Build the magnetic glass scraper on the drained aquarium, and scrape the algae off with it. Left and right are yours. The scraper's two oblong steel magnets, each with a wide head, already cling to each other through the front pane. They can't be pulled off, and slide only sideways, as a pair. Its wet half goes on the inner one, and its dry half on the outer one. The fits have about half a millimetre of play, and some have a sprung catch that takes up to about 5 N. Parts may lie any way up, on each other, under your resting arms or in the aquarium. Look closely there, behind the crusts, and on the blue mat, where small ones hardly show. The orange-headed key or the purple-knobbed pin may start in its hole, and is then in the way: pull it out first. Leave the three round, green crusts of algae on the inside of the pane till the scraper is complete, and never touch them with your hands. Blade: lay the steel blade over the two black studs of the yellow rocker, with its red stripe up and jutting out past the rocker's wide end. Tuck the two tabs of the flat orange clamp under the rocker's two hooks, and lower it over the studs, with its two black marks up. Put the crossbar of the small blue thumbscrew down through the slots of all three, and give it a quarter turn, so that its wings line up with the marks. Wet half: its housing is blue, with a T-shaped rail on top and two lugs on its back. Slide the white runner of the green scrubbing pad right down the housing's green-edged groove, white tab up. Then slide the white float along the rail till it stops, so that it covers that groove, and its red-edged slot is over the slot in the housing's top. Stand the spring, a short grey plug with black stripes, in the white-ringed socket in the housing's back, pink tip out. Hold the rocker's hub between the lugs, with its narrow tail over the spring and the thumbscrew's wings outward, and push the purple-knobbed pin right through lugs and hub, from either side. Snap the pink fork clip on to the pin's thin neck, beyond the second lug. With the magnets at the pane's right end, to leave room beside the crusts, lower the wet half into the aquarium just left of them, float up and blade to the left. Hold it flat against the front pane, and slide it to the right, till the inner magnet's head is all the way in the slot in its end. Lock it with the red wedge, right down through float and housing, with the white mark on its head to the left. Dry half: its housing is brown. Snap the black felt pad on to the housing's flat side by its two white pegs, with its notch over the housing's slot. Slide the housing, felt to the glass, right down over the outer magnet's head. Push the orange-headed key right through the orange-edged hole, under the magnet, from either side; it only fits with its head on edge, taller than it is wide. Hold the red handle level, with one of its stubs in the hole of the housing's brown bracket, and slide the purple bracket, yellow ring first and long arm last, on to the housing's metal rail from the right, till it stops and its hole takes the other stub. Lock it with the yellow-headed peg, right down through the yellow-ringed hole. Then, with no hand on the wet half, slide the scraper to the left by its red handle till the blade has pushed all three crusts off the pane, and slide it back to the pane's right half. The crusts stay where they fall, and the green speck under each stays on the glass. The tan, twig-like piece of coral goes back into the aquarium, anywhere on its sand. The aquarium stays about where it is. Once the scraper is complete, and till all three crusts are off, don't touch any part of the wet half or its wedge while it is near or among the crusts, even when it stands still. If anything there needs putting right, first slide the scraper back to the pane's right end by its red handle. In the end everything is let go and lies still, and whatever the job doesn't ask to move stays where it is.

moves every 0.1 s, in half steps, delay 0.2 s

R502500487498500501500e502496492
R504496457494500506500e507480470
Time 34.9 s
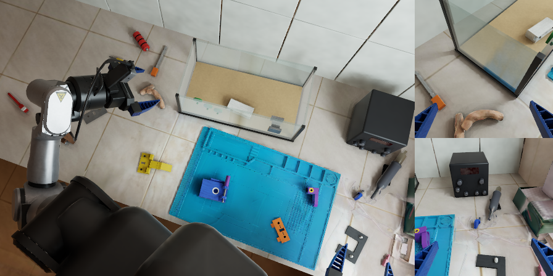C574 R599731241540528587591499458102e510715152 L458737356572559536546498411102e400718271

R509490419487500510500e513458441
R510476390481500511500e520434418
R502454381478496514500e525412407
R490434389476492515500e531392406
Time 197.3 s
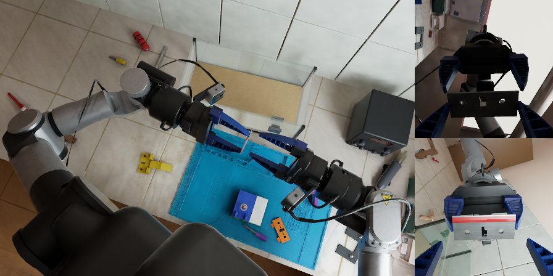C574 R528702304412500547512403523092e580698204 L521701303588500453513403523076e402698305

R487500506
R490500504
R490500504
R489502505
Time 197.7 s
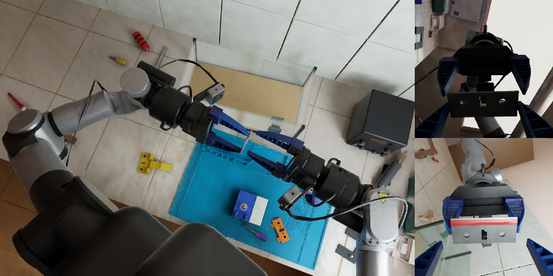C574 R527702305412500547512403523092e579698205 L521701303588500453513403523076e402698305

R486500504
R490500504
R490500504
R489502505
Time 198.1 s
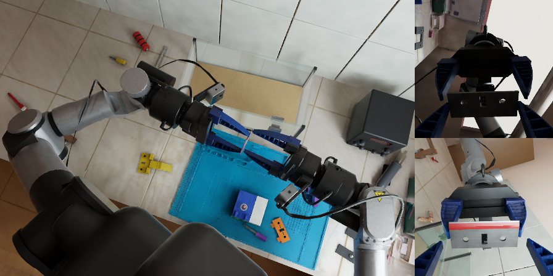C574 R525702306412500547512403523092e579699206 L521701303588500453513403523076e402698305

R489502505
R490500504
R494500501
hold
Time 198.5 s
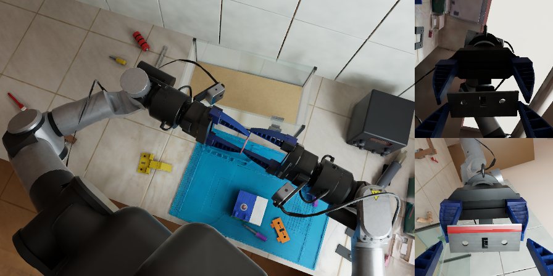C574 R523702307412500547512403523092e579699206 L521701303588500453513403523076e402698305

hold
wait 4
R500500500498502501460
R500500500498502501460
R501502497500500500460
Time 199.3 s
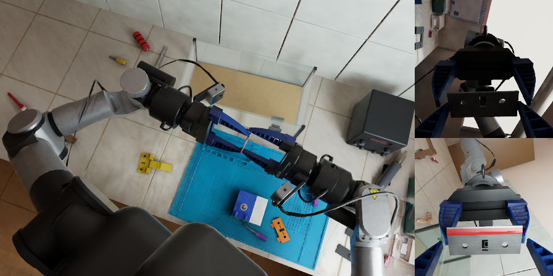C574 R523701307412500547512403523079e579699206 L521701303588500453513403523076e402698305

R502500499500500500460
R503500498500500500460
R502500499500500500460
hold
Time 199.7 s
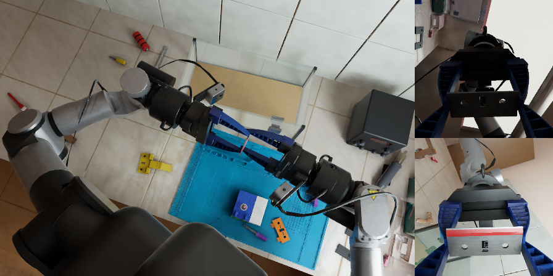C574 R523702307412500547512403523076e579699206 L521701303588500453512403523076e402698305

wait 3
L500500500500500500514
L500500500500500500514
L501500502500500500512
hold
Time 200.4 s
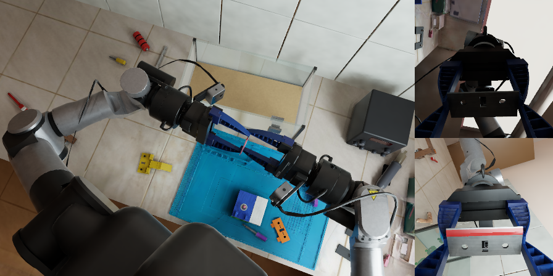C574 R523702307412500547512403523076e579699206 L521701303588500453512403523087e402698305

hold
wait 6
L490500504
L484500508
L481500511
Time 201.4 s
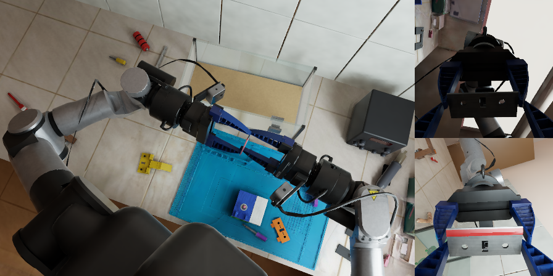C574 R523702307412500547512403523076e579699206 L521701303588500453512403523088e402698305

L484500512
L486500511
L487500510
L488500507
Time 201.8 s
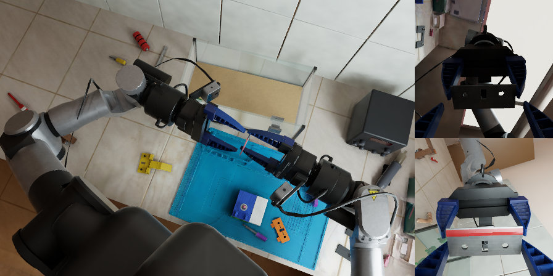C574 R523702307412500547512403523076e579699206 L518701305588500453512403523088e400698305

L490500506
L490500506
L491500508
L491500508
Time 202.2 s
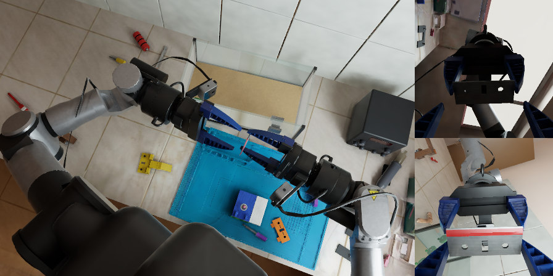C574 R523702307412500547512403523076e579699206 L516701306588500453512403523088e399697304

L491498508
L490498506
L490500506
L490500506
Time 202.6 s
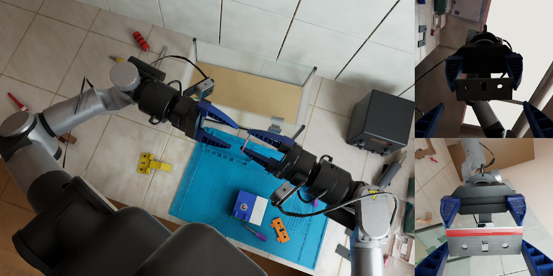C574 R523702307412500547512403523076e579699206 L514701307588500453512403523088e399697304

L491500508
L491500508
L490500506
L490498506
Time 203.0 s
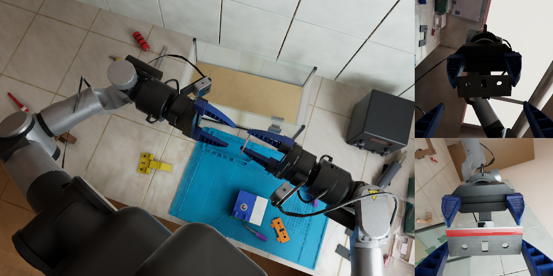C574 R523702307412500547512403523076e579699206 L513701308588500453512403523088e398696303

L494498506
L498500504
hold
hold
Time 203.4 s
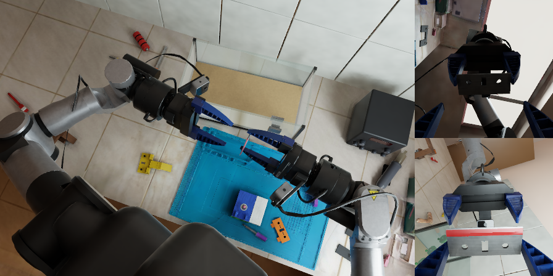C574 R523702307412500547512403523076e580698204 L512701308588500453512403523088e397696303

R542532512501512483490e511492487
R642594528508538444490e531470455
R730624528512554416490e543452429
R703590507508542429490e533456440
R594532496502518468490e516480472
R515504498499504494490
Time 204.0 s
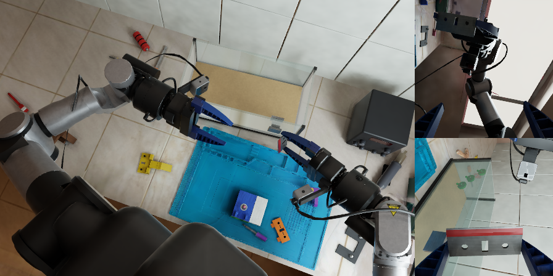C574 R559722311438533571472406519076e584693197 L511701308588500453512403523088e397696303

R496496500
hold
hold
hold
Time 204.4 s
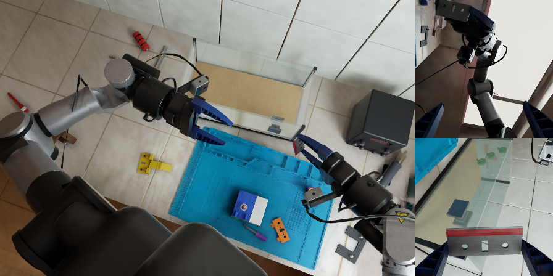C574 R561722311440535572469407520076e586691194 L511701308588500453512403523088e397696303

L500500500500500500460
L500500500500500500460
L500500500500500500465
L500500500500500500484
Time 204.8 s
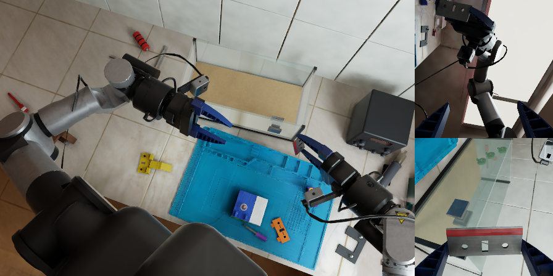C574 R561722311440535572469407520076e586691194 L511701308588500453512403523056e397696303

L500500500500500500494
hold
hold
hold
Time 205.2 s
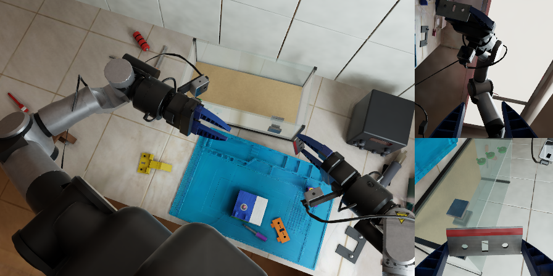C574 R561722311440535572469407520076e586691194 L511701308588500453512403523040e398696303

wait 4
L502500499e501500502
L503500493497504502500e505502504
L508500486493506504500e510506505
L514502477489508505500e516508507
L517504466485512507500e521510511
L518504461483516510500e527512514
L520504455481518511500e531512516
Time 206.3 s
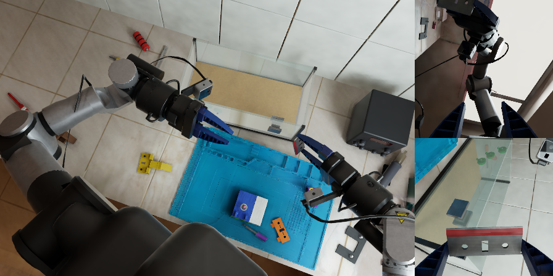C574 R561722311440535572469407520076e586691194 L513701304586500448518406530040e400697305

L523504449481520514500e537512518
L523506441480524517500e540512520
L522504437479526520500e547510523
L521506431480528524500e550508524
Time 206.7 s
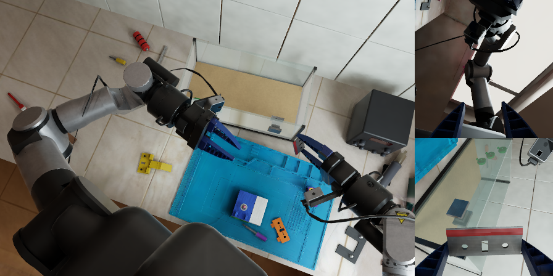C574 R561722311440535572469407520076e586691194 L517702294577501436533414539040e407699308

L519508427482530528500e554508523
L515512425482532532500e559504523
L510514421486532534500e561500523
L505516420489534540500e564496524
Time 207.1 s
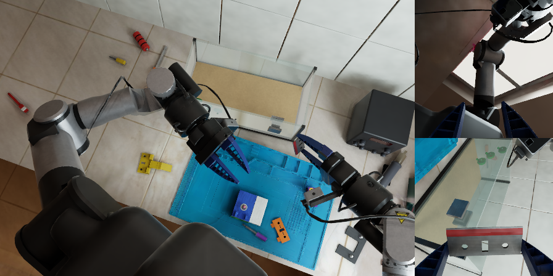C574 R561722311440535572469407520076e586691194 L521704280561505421559431542040e417700313

L500518420493534542500e568492524
L495524423499534545500e569488521
L488528427503532547500e571484520
L483530433507530550500e570480518
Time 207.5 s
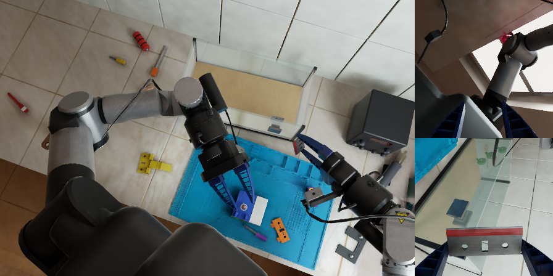C574 R561722311440535572469407520076e586691194 L520708264537516409586458528040e431698318

L475536440513530553500e572476514
L473540448520528551500e573470512
L470542459524524551500e570466511
L466544471530520552500e567464506
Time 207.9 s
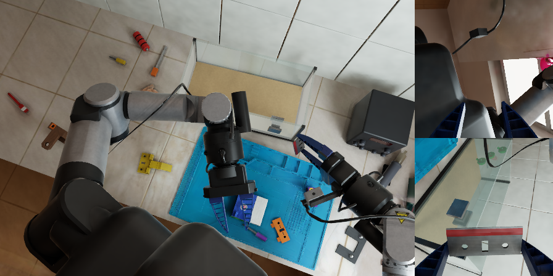C574 R561722311440535572469407520076e586691194 L515716252509533406600494507040e445694321

L463546482536516551500e565462503
L463544492539514549500e564458501
L463544504542512545500e562456497
L467542515545508543500e558456495
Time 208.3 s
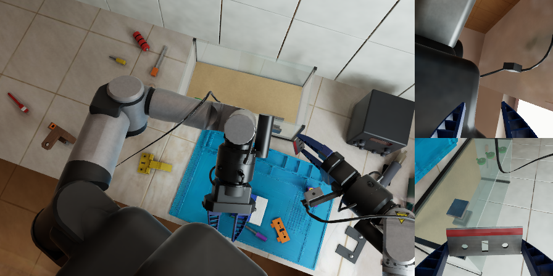C574 R561722311440535572469407520076e586691194 L508725248482552417595532500040e458686322

L469540526547504539500e554456493
L470534532549504534500e550456490
L475530539549502531500e547458488
L478524541547498527500e541460487
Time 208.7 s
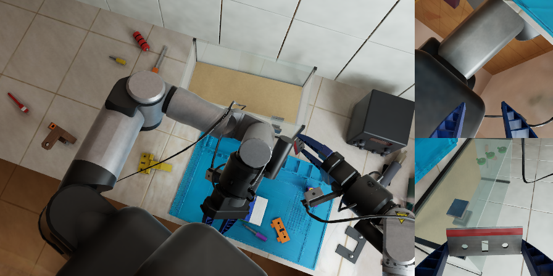C574 R561722311440535572469407520076e586691194 L501733253462568438581557513040e468677321

L480520545545496524500e537460487
L485516544543496521500e534464486
L489512544540498515500e528468485
L492508540535498511500e523472488
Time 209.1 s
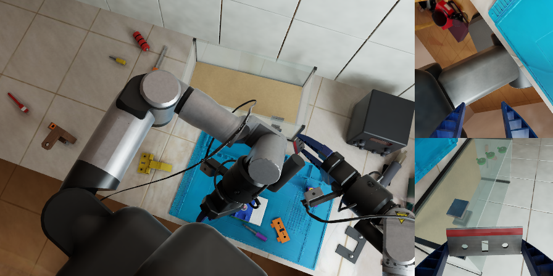C574 R561722311440535572469407520076e586691194 L497737262449577461568564536040e475670318

L493506535531496509500e519476489
L494504529526496508500e515480491
L496502521518498506500e512486493
L498502513509500504500e507492496
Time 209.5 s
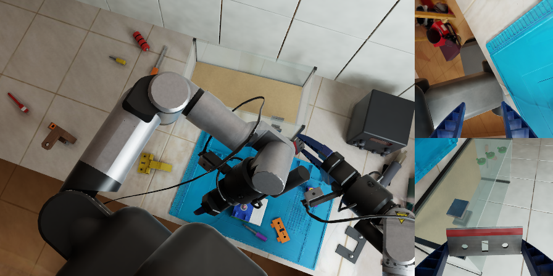C574 R561722311440535572469407520076e586691194 L495738269445580476562559552040e479665316

L499502505e503496498
hold
hold
hold
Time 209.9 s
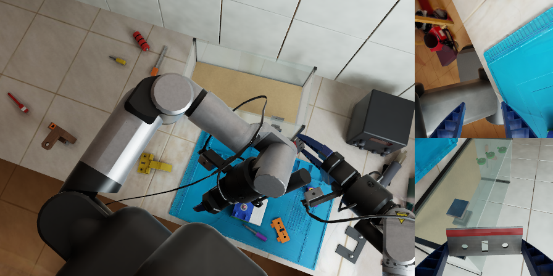C574 R561722311440535572469407520076e586691194 L495738271443580479561558554040e481664315

hold
L494506506505498501500e502500499
L481524523520490509500e502506499
L463546546537480518500e503512498
L444560562550472524500e502518496
L431564575561470526500e502522496
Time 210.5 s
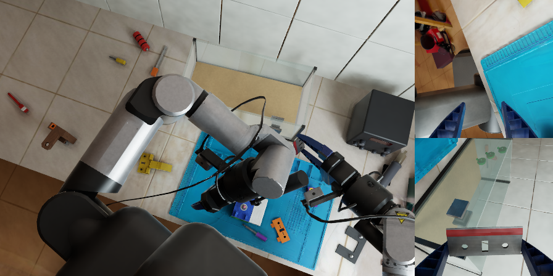C574 R561722311440535572469407520076e586691194 L491743276440579486553552567040e481665315

L424560582565470526500e502524496
L422552583563474522500e501524497
L429540579557480517500e499520498
L444526562545486512500e499516498
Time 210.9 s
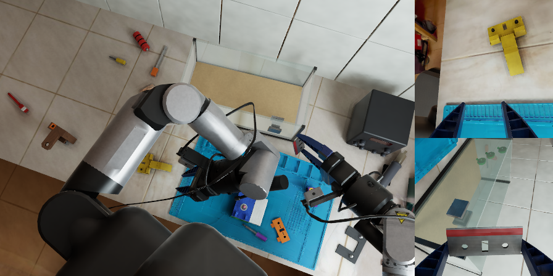C574 R561722311440535572469407520076e586691194 L476755293428569506527520594040e481669314

L466514537527494507500e499512498
L485506514511498503500e502506499
L496502500
hold
